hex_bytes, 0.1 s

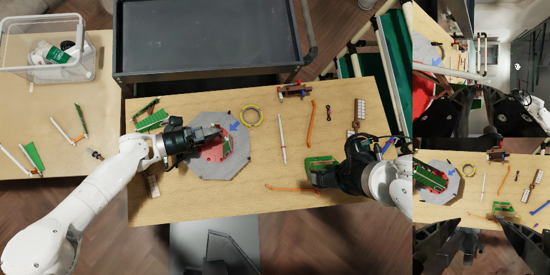R 302 596 54, -9 98 19, 99 6 16, 75. L 36 684 181, 97 0 24, 0 -100 0, 12. Camera 861, 0 97 24, 100 0 0

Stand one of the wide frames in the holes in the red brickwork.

8008008008008008000007FE7E0801800800800FFF
